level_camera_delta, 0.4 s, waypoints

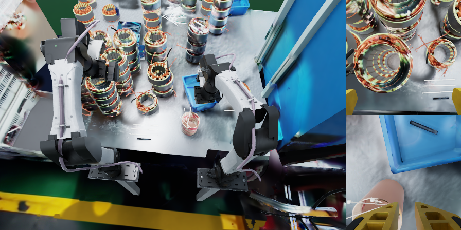R 145 730 469, -9 98 16, 99 7 12, 14. L -252 561 476, 3 88 47, 100 1 -7, 94. Camera 878, 2 88 48, 100 -2 0

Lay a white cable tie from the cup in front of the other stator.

R458485467509437500499 L500500500
